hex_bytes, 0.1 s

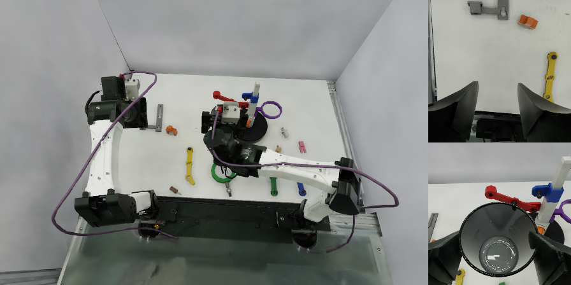R 32 623 430, 3 10 99, 100 5 -4, 82. L -280 679 444, -2 82 57, 100 0 4, 50. Camera 930, 0 88 47, 100 0 0

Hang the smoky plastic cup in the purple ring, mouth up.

8578B87F58408067FC2AE800800800800800800793
